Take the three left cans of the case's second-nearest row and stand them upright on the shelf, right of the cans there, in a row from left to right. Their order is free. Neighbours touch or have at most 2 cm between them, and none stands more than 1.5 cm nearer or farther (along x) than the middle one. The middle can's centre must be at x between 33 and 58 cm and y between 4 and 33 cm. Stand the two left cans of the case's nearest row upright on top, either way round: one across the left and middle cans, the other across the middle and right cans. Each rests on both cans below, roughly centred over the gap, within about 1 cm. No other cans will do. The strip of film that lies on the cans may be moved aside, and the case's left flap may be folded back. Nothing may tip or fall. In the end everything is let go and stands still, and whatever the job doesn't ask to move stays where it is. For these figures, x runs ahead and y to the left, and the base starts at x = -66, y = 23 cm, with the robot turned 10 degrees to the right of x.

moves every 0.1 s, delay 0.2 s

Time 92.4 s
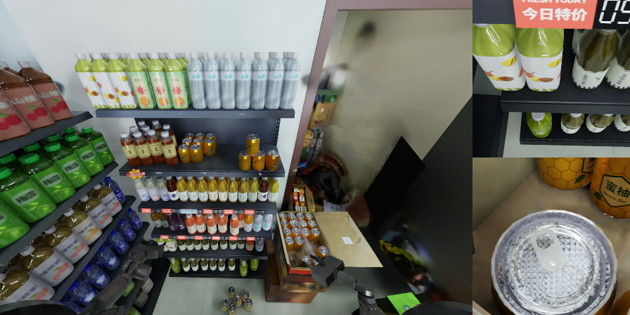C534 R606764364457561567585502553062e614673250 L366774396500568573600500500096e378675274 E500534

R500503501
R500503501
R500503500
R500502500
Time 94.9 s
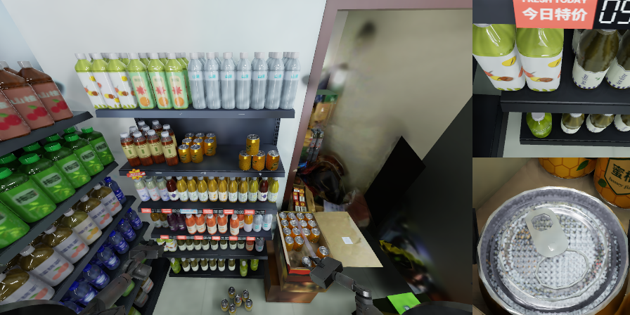C534 R606769364457561567585502553057e615674252 L366774396500568573600500500096e378675274 E500534

R500474501
R500466501
R500464500
R500463500
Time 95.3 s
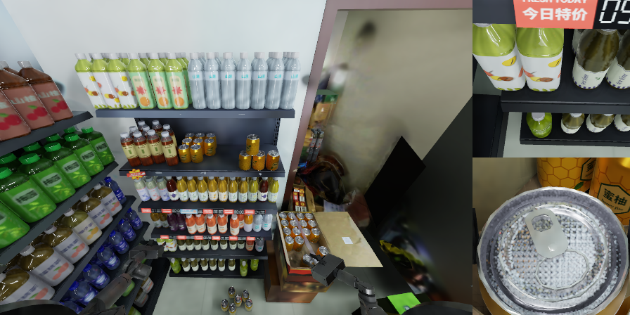C534 R606758365457561567585502553057e614673247 L366774396500568573600500500096e378675274 E500534

R499459502
R499455502
R496451507501499499490
R493449512
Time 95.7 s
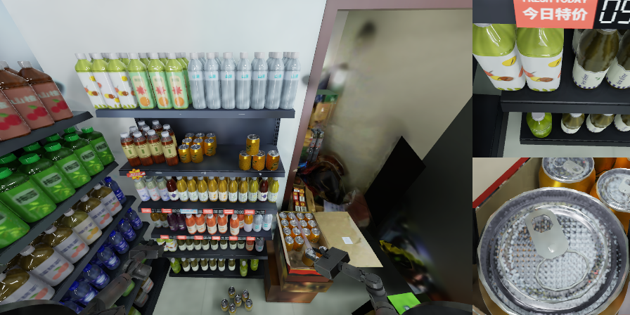C534 R606740366457561566585502553057e614673242 L366774396500568573600500500096e378675274 E500534

R488449519501497500490
R484452524501496501490
R484451525502497500490
R484452524
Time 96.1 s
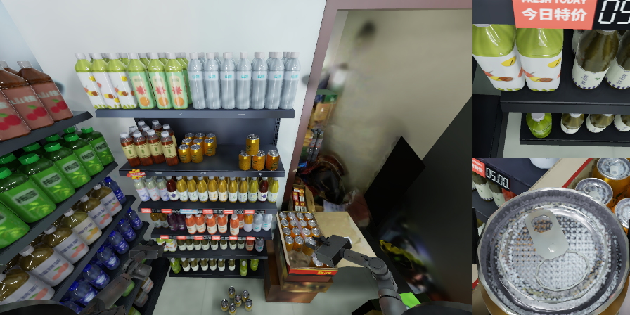C534 R600719373454561565582502557057e613673245 L366774396500568573600500500096e378675274 E500534

R483451522501499500490
R483450520
R483448518502501500490
R483448515
